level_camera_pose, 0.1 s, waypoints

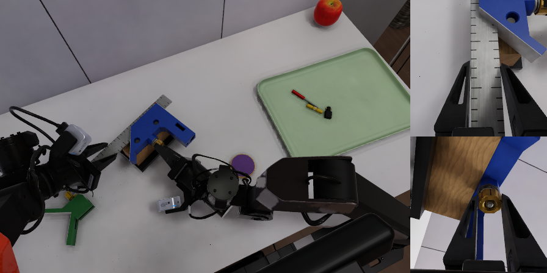R -99 610 251, -75 0 66, -26 -92 -29, 22. L -212 602 238, 53 57 63, 76 1 -65, 30. Camera 687, 0 91 41, 100 0 0
R475653313425500566474408471022 L447650310553557563576501435030

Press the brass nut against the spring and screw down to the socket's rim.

R475653313425500566475408471007 L447650310554557562575500434014
